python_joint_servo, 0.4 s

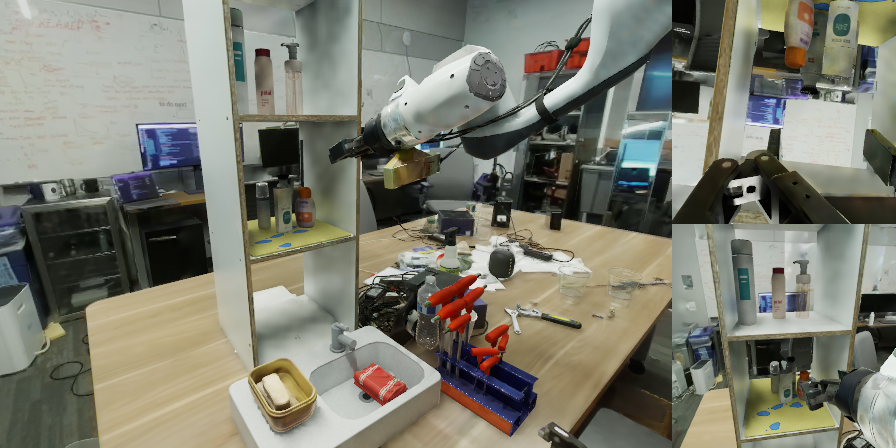R joints -96 27 95 -121 -136 169 103, 681 -13 529, 93 1 -37, -6 99 -12, 59. Camera 73 432 596, 79 -55 -28, -57 -82 0
arm.servo_j([-1.681, 0.467, 1.656, -2.108, -2.376, 2.955, 1.798])
arm.gripper.move(0.059)

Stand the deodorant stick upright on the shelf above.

arm.servo_j([-1.276, 0.797, 1.402, -2.157, -2.518, 2.589, 1.875])
